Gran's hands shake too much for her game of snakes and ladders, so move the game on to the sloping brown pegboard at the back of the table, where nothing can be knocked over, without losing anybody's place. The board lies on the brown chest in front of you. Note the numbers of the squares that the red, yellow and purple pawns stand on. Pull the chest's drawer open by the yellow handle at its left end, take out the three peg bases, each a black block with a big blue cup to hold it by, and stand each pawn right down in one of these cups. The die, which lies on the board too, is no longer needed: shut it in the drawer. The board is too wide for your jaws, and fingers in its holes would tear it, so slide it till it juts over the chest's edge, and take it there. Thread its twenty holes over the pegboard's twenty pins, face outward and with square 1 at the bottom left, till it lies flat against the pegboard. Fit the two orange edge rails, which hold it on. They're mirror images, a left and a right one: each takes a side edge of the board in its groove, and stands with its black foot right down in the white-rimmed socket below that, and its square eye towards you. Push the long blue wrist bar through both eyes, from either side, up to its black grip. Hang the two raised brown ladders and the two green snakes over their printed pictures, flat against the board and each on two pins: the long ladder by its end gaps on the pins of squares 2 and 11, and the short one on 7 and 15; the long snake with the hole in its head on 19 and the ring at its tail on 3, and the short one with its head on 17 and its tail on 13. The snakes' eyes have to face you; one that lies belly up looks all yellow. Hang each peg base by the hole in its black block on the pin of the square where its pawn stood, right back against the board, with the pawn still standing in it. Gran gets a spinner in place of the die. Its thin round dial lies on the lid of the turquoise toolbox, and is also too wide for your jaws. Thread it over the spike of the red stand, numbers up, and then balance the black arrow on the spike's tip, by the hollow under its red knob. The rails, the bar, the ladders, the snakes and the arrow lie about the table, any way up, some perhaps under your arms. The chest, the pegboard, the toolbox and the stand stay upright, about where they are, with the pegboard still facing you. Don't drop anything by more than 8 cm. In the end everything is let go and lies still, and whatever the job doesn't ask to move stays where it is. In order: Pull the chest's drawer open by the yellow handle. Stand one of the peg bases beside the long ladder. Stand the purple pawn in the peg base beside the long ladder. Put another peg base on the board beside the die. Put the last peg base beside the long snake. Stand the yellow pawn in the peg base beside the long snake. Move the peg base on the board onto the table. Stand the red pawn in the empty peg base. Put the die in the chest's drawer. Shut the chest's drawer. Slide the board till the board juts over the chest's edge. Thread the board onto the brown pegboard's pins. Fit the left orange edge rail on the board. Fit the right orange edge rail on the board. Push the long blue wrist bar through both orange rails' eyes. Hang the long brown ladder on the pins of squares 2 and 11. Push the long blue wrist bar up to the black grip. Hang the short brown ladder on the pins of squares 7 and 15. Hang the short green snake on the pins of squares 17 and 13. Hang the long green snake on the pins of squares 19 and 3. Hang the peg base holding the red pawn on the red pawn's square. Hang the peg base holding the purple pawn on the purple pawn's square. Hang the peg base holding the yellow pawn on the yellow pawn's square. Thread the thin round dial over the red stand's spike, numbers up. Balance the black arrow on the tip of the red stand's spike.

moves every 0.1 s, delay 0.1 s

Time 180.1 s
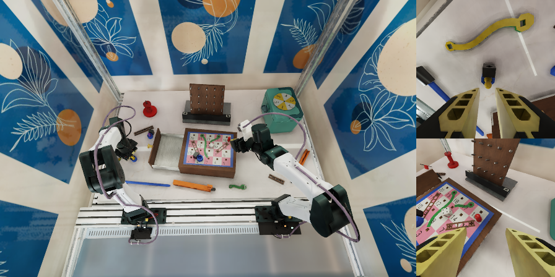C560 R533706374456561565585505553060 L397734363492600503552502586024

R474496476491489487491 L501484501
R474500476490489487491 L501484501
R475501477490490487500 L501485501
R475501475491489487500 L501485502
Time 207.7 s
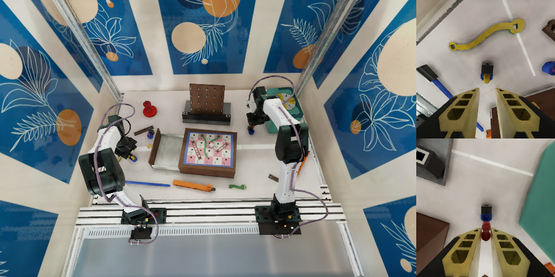C560 R560728405495598518597500525013 L397730363491599505552500585024

R497520499495498502490
R497520498494498502490
R497520498494498502490
R497520498494498502490
R497520498494498502490
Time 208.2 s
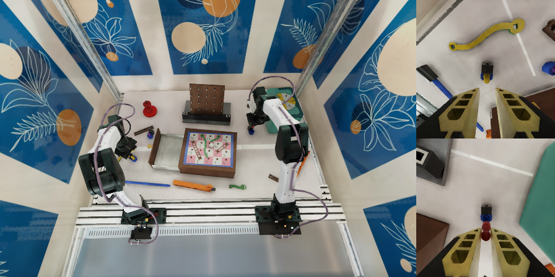C560 R560728405495598518597500525013 L397730363491599505552500585024

R497519498495498502490
R497519498495498502490
R498515498496498502490
R498512499497498502490
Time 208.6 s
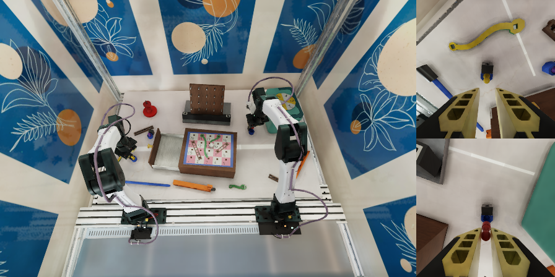C560 R559730405495599516597501526013 L397730363491599505552500585024

R498512499497499502490
R499511499497499502490
R499512499497499502490
R499512499497499501490
R499512499497499501490
R499512499497499501490
R499512499497499501490
R499512499497499501490
R499510499497499501490
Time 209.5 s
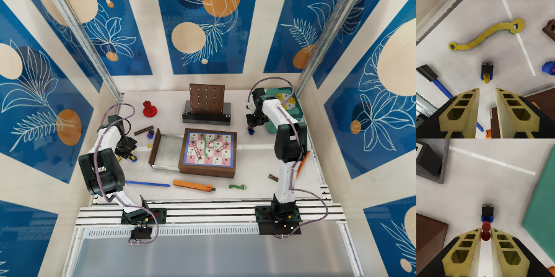C560 R559731405494599515596502526013 L397730363491599505552500585024

R499506499
hold
hold
hold
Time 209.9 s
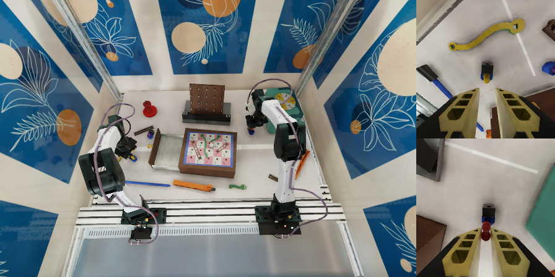C560 R559734404494599513596502527013 L397730363491599505552500585024

R501502501
R502504501
R502506501501500501490
R502508501
R502510499
R502510499501500501490
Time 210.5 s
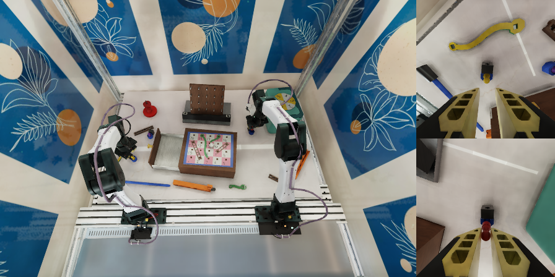C560 R560735405493599514596503527013 L397730363491599505552500585024

R501507499
R501504499
hold
hold
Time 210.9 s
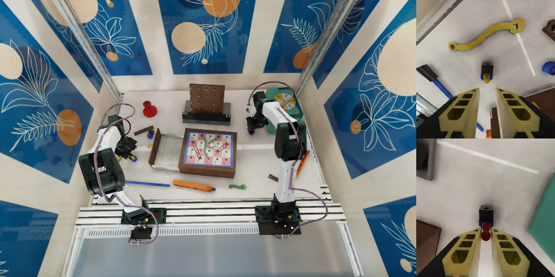C560 R560737404493599514596504527013 L397730363491599505552500585024

hold
hold
hold
R500498500
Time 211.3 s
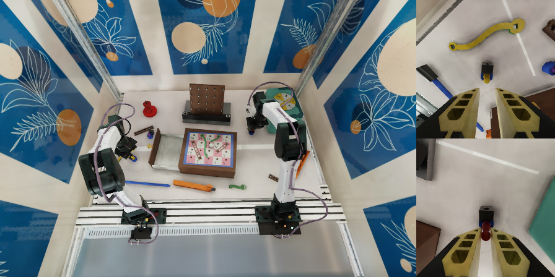C560 R560738404492599514596504527013 L397730363491599505552500585024

R500497500
R499497501
R500498500
R500499500
R500499499
R499499499500500500490
hold
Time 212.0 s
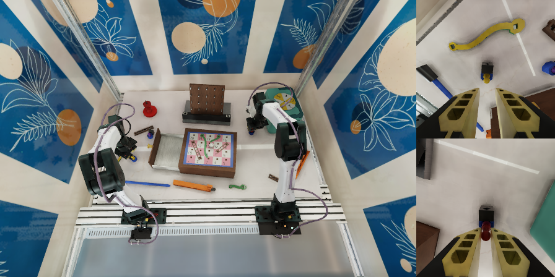C560 R560738404492599514596504527013 L397730363491599505552500585024

R500497500
R500497501
R499497500
R499497500
R499497500
R499497501
R499497500
R500497501
R500497500
R500497500
R500497500
R499497501
R499497501
R499497502
R499497502
R499497502
R499497502
R499497502
R500497502
R499497501
R499497502
R499497502
R500497502
R500497502
R499497502
R499497502
R499497502
R499497502
R499497502
R499497502
R499498502
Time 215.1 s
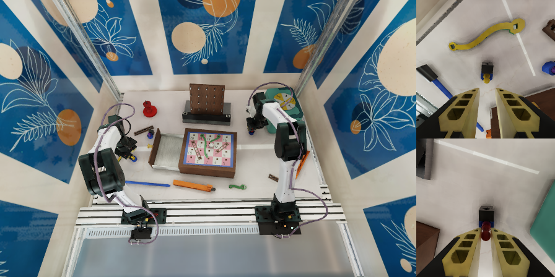C560 R560738404492599514596504527013 L397730363491599505552500585024

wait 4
R500501498
R500501497
R500501497
R500501497
R501501497
R501501497
R501501497
R500501497
R500501497
R500501497
R500501497
R500501497
R501501497
R501501497
R501501497
R500501497
R500501498
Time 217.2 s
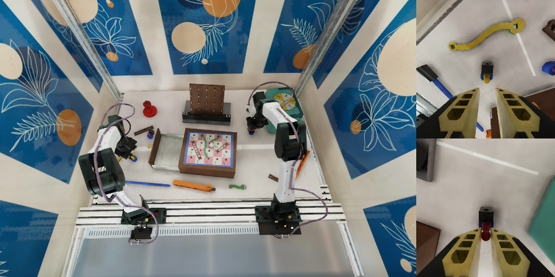C560 R560738405492599515596504527013 L397730363491599505552500585024

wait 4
R500501499
R500502499499500500490
R500503499
R500504499
R500505499498500500490
R500507499
R500507499
R500506499
R500507499
R500507499
R500507499
R499507499
R499507499
R500506499
R500506499
R500506499
R500506499
R500506499
R499506499
R500506499
R500505499
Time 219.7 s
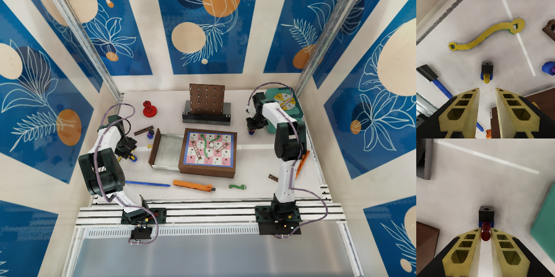C560 R560739404492599514596504527013 L397730363491599505552500585024

R500503500
R500502500
R500502500
R500502500
R500502500
R500502500
R500502500
hold
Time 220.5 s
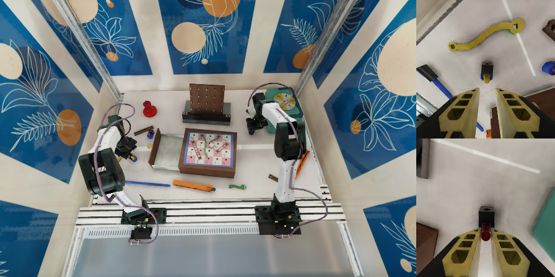C560 R560740404492599513596504527013 L397730363491599505552500585024

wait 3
R500501500
R500503500
R500505500
R500507500
R500506500
R500505499
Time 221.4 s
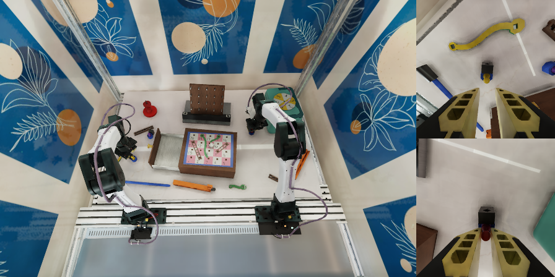C560 R560740404492599512596504527013 L397730363491599505552500585024

R500505499
R500505499
R500505499
R500505499
R500504499
R500504499
R500503500
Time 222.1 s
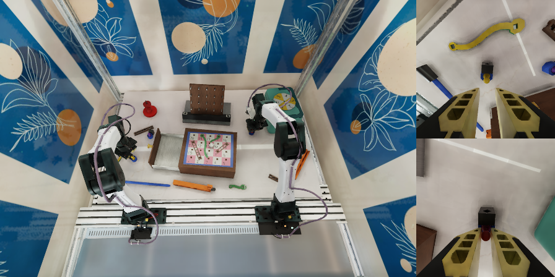C560 R560741403492599512596504527013 L397730363491599505552500585024

R500502500
R500502500
R500502500
R500502500
R500502500
R500502500
R500502500
R500502500
R500502500
R500502500500500500514 L510489500501505500500
R500502500500500500512 L520478500501510500500
R500502500500500500509 L528469499502513500500
R500490501 L533465499502517500500
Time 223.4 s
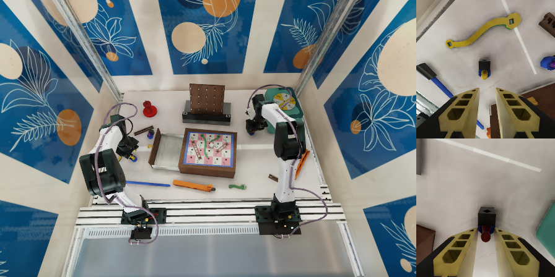C560 R560742403492599511596504527024 L401729363492600505556500583024

R500479500 L535465501503520500500
R501476500 L530472500502518500500
R501462498500501503500 L532475499502518500506
R502450494500502506500 L534476499502519501506
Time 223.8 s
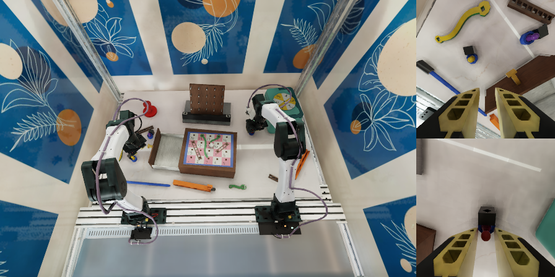C560 R560741403492599511596505527024 L412721364493599509570499571025

R503450492501502506500 L529477500502517501500
R504449486501503511500 L530476501503518501500
R503449483502504516500 L532476501503519501500
R501455484502504515500 L527478501503517500500
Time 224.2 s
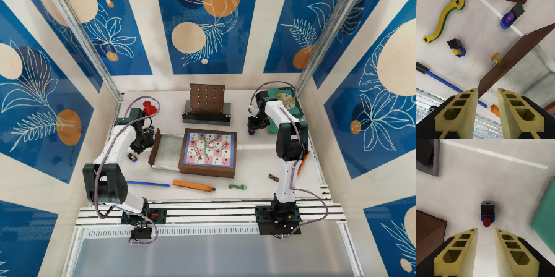C560 R561734402485598510596512524024 L423717364495599511582498557029

R500462479500504517504 L531477501504519500507
R498469476499504519500 L533476501504520500507
R497474477499503517500 L527478501504516501500
R497471478500504518500 L531478502504518501500
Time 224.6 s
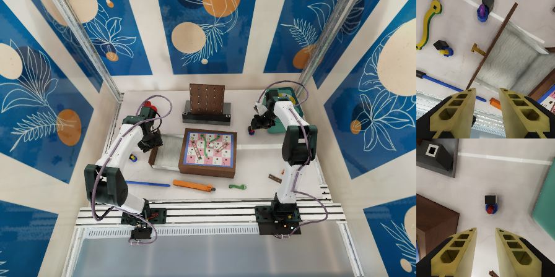C560 R562728398470595511594527519027 L434712364497599514592498539035

R496468480501504520500 L532478501503519501500
R495469484502503517500 L528480502503517500500
R496469484503504519505 L531481502503518500506
R495470483503504520505 L533484501502519501506
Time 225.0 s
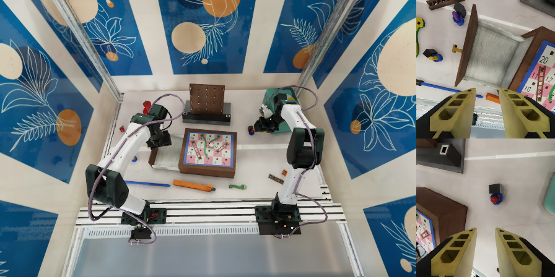C560 R562726392456589510590543512028 L445707365500598518598496522037

R495472485503503518500 L528487502501517501500
R496470488505504519500 L532487503501519501500
R495470487506504520500 L533488503501520502500
R495471488506503517500 L528489503501517502500
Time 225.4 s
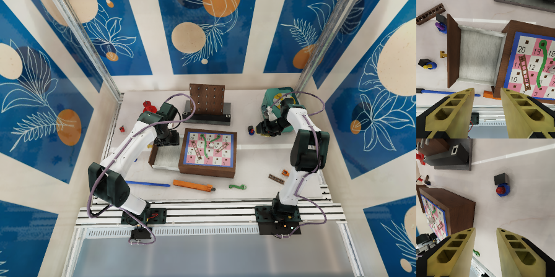C560 R562724387442581511582558506032 L455703365503598520600496504041

R496470489507503518505 L532488502502519501507
R495469489507503520505 L533488503501520502507
R496472490507502518500 L528490504501517501500
R496471489507503519500 L533490503502519501500
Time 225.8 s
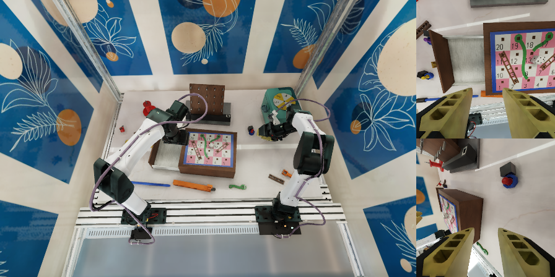C560 R562722383432572514572569501036 L465700365506598521599497487047

R496470488507503520500 L534490502501520502500
R496471489507503517500 L531490503501517501500
R497470489508503518500 L534491503502519501500
R496470486508504520500 L535491502502521501500
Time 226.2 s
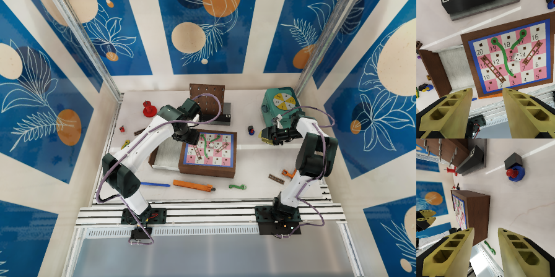C560 R562720379421558518558581496036 L477696366510597521594498467047

R497471488507503518500 L530492502501518501500
R497471488507504519500 L534493503501520501500
R497470487507504520500 L536495503501521501500
R496473485505503518500 L531496502501518501500
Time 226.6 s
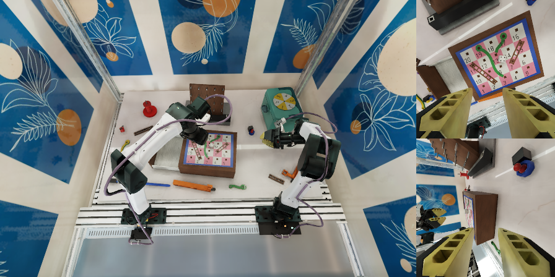C560 R562718376414546523546588495036 L486694366512597521588499453047

R497472485504504519500 L529504501501517501500
R497472486503504519500 L524510502500514501500
R497475484502504519500 L524512504501513501500
R497478488501503515500 L520510505501510500500
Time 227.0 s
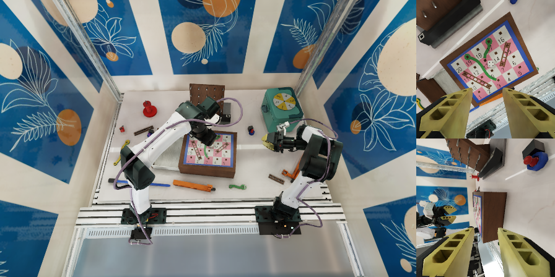C560 R562715372409532527532595497036 L495694366515597520579501439047

R497482489499503514500 L516509506501507499500
R497483490498503514500 L513508508502504498500
R498484490498504514500 L512510509502503497500
R499485491498504513500 L512512509502502497500
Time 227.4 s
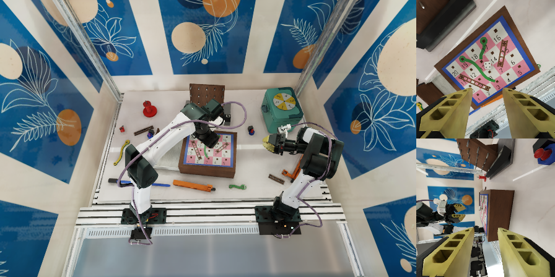C560 R562713369407521529521598498036 L498697366514597518575502434047

R499484492498504511500 L510515508501502498500
R500484493498504511500 L510515507
R500484493497504511500 L510515507501502498500
R500485494496503510500 L509514507
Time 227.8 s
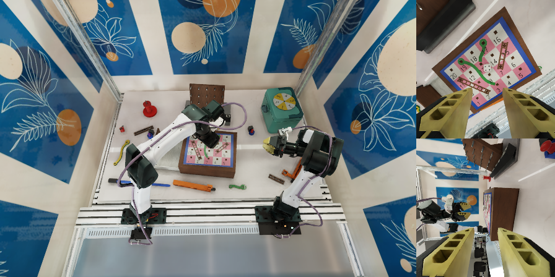C560 R562712368406514531515599499036 L498699366514597518575501434047

R500484496497503507500 L508511506
R500483498497503505500 L508508506
R500484500497503504500 L508507506
R500485500497503504500 L507506505
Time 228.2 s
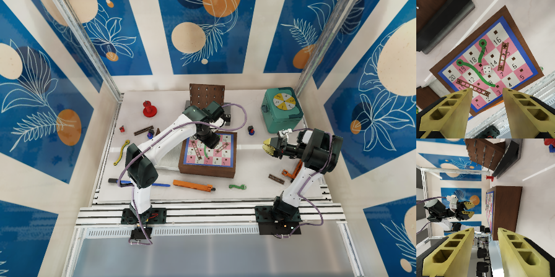C560 R562712366405510531510600499036 L499701367515597518575501434047

R500486499497503504500 L507506505
R500486499497502504500 L507506505
R500486499496502504500 L507506505
R500486499496502504500 L507506505
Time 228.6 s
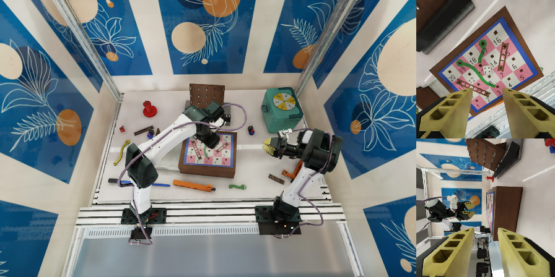C560 R562712366406509532509600499036 L499701367515597519575501434047

R501487500496502504500 L507506505
R501487500496502503500 L507506505
R501488500496502503500 L506506504
R501488500496502503500 L504505503
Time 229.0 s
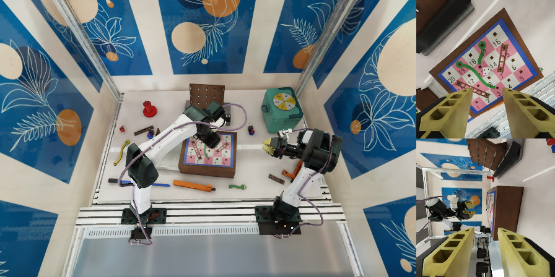C560 R561711366406509532509600500036 L500702367516597519574501433047

R501488500495502504500 L502503502
R501488500495502504500 L501502501
R501488500496502503500 L500502500
R501488500496502503500 L500502500
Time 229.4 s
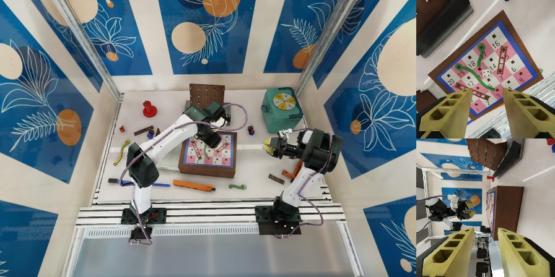C560 R561711366406509532509600500036 L501702368517597519574501432047

R501488500496502503500 L500502500
R501488501496502503500 L500502500
R501488501496502503500 L500502500
R501488500496502503500 L500502500
R501488501496502503500 L500502500
R501488501496502503500 L500502500
R501488501496502503500 L500502500
R501488500496502503500 L500505501500496501500
R501488501496502503500 L501508502500492501500
R501488500496502503500 L501508502500490501500
R501489500496502503500 L501509503500487501500
R501489500496502503500 L501508503501485500500
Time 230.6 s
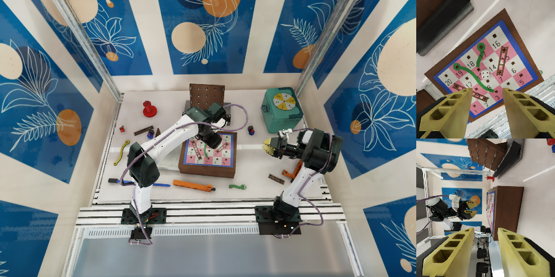C560 R561711366406509532509600500036 L501704368516597518576500435047

R501489500496502503500 L500507504501486501500
R501489500496502503500 L498505504502489501500
R501489500496502503500 L498502505502492501500
R501489500496502503500 L497500504503494502500
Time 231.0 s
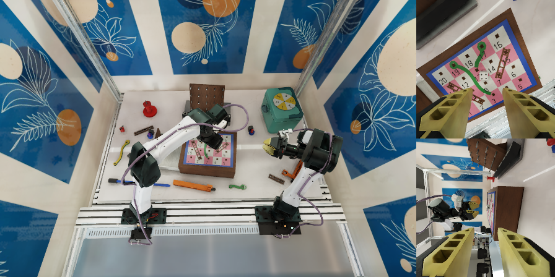C560 R562711366406508532508600499036 L502706368515597519582498442047

R500490499496501502500 L497499504503496502500
R499491499496500502500 L497499504502496502500
R499491499496500502500 L497499504502497502500
R499491499497500502500 L497499504502497502500
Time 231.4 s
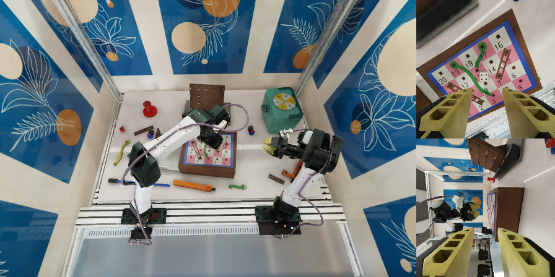C560 R562710366406508533508600498036 L502706368515597519582498443047

R499491498497500502500 L497499503502497502500
R499492498497500502500 L497498503502497502500
R499492498496500502500 L497498504502496502500
R499492498496500502500 L497498504502496502500
R499492498496500502500 L497498503502497502500
R499492498496500502500 L497497503503497501500
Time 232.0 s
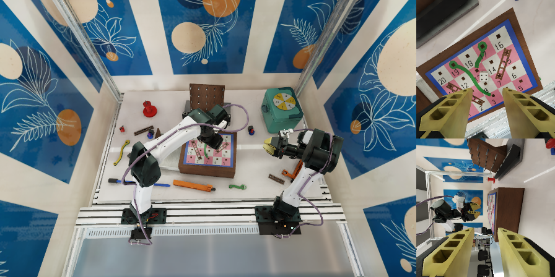C560 R562710367406508534508600499036 L502707368515597519582498443047

R499492498496500502500 L497497503503497501500
R499492498496500502500 L497497503503497501500
R499492498496500502500 L496497503502497502500
R499492498496500502500 L496497503502497502500
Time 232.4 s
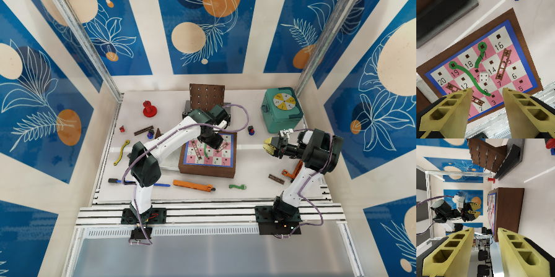C560 R562710367406508534508600499036 L502707368515597519582498443047

R499492498496500502500 L497496503502497501500
R499493498496500502500 L497496502502497501500
R499494498495500502500 L497497502502497501500
R499494498495500502500 L497497502502497501500
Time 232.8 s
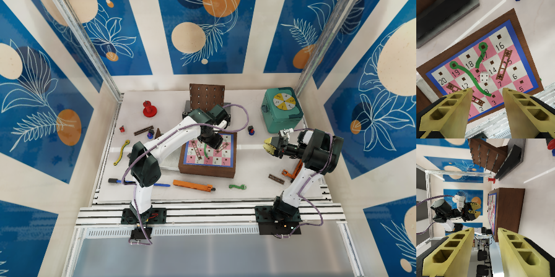C560 R562710367406508534508600500036 L502707368514597519583499444047

R499495498495500502500 L497497502502498501500
R499496498494500503500 L497497502502498501500
R499497498494500503500 L497497502502498501500
R499497498494500503500 L497496502502498501500
